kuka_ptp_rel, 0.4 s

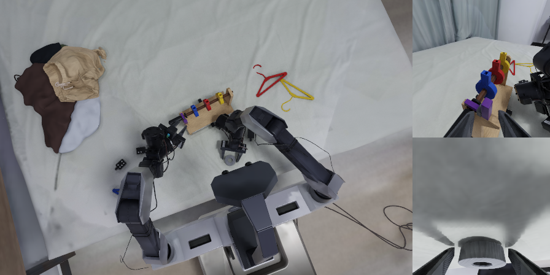R joints 32 148 -94 41 26 58, 226 -57 12, -57 34 -75, -51 -86 0, 63. L joints -23 106 -48 -34 -20 24, 404 103 222, 50 -65 -57, -79 -61 0, 29. Camera 173 82 1302, 14 -5 -99, -34 -94 0

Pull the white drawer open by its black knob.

R: PTP_REL {A1 1.12, A2 -6.38, A3 0.49, A4 -1.02, A5 -10.44, A6 -6.79}
R: GRIP(31.9)
L: GRIP(29.7)
